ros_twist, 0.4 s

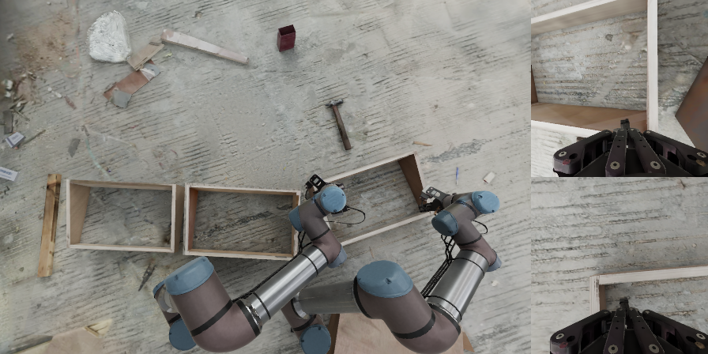R 521 -755 86, 0 0 -100, -27 96 0, 0. L 578 -302 151, 25 -20 -95, -31 91 -27, 0. Camera 439 -37 1120, 18 1 -98, 5 -100 0

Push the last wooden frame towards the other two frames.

right_twist: {linear: {x: -0.013, y: -0.025, z: -0.052}, angular: {x: -0.01, y: 0.00, z: -0.04}}
right_gripper: {position: 0.000}
left_twist: {linear: {x: 0.005, y: 0.010, z: -0.047}, angular: {x: 0.24, y: 0.09, z: 0.04}}
left_gripper: {position: 0.000}
